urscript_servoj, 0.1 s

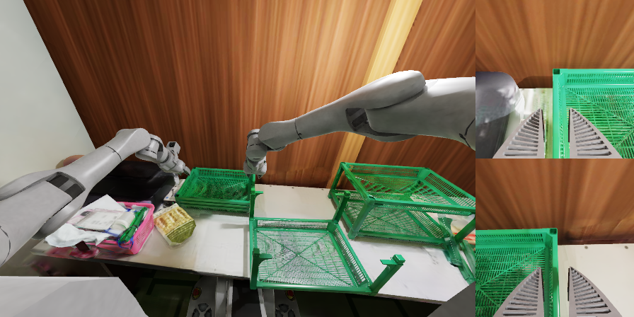R joints 14 -15 -126 -77 153 -3 -49, 462 -58 156, 57 -6 -82, -10 -99 0, 41. L joints 36 43 38 -73 -67 59 13, 498 321 146, 62 -7 -78, -11 -99 0, 41. Base. Camera -235 24 659, 87 1 -50, 1 -100 0
servoj([0.2452, -0.2688, -2.2014, -1.3493, 2.6668, -0.0548, -0.8484]) # right
rq_move(168) # right
servoj([0.6312, 0.7585, 0.6596, -1.2761, -1.1612, 1.0342, 0.2334]) # left
rq_move(168) # left
set_base([0.000, 0.000, 0.0000])

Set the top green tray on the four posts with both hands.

servoj([0.2228, -0.2520, -2.2040, -1.3108, 2.6620, -0.0624, -0.8341]) # right
rq_move(165) # right
servoj([0.6155, 0.7391, 0.6820, -1.2319, -1.1363, 1.0092, 0.2063]) # left
rq_move(167) # left
set_base([0.000, 0.000, 0.0001])
